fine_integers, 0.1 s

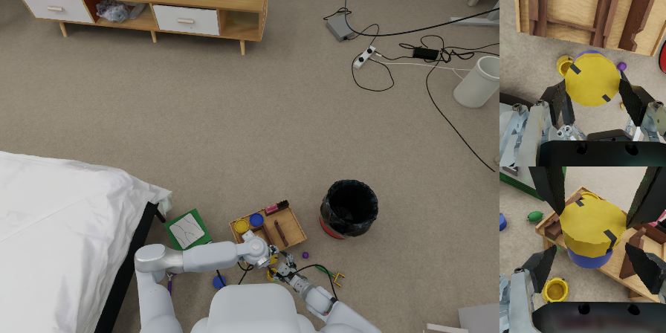R 346 -103 195, 67 50 -56, 71 -65 27, 84. L 349 -86 225, 14 -24 -96, 52 -81 27, 62. Camera 46 -5 1562, 50 0 -87, -3 -100 -1
34599,-10285,19509,-23432,-12308,-13980,8364,34850,-8601,22544,27570,7988,937,6193

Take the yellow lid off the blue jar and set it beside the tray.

34913,-10011,19034,-23441,-12319,-13948,8423,34843,-8590,22538,27554,8001,934,2111
